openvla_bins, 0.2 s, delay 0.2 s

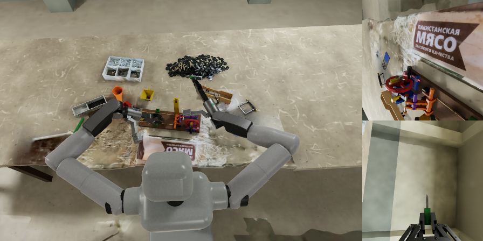R 65 -213 1100, -47 -85 22, -5 -22 -97, 10. L -111 3 1159, 75 20 63, -64 42 64, 19. Camera 1145, -1 -48 -88

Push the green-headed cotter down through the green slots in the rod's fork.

122 136 120 154 143 94 0 128 128 128 128 128 128 66
